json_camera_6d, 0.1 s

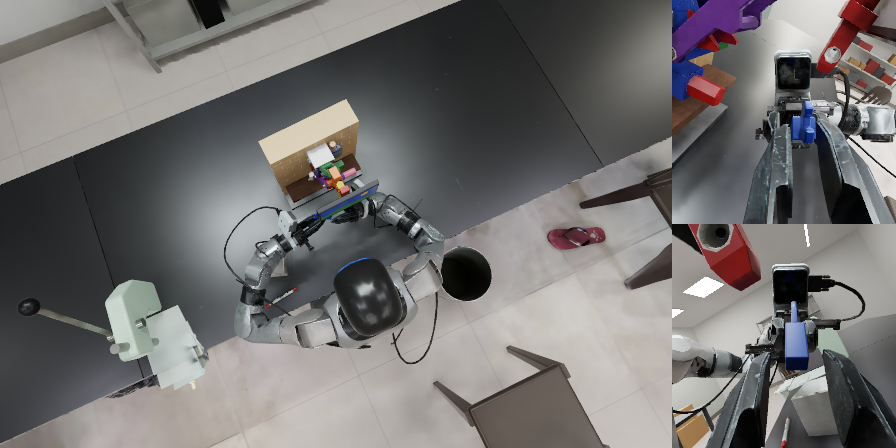R -15 -22 1067, -81 23 -53, -55 -59 58, 31. L -39 -17 1050, 81 -57 15, 54 61 -57, 13. Camera 1189, -1 -22 -98
{"right": {"position": [-0.015, -0.022, 1.067], "rotation": [0.183, -0.771, -0.610, -0.552, -0.594, 0.585], "gripper": 0.031}, "left": {"position": [-0.039, -0.017, 1.050], "rotation": [-0.233, -0.547, -0.804, 0.543, 0.612, -0.574], "gripper": 0.013}}

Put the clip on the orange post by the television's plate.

{"right": {"position": [-0.017, -0.021, 1.065], "rotation": [0.183, -0.775, -0.605, -0.553, -0.590, 0.588], "gripper": 0.002}, "left": {"position": [-0.039, -0.017, 1.050], "rotation": [-0.233, -0.547, -0.804, 0.543, 0.612, -0.574], "gripper": 0.000}}
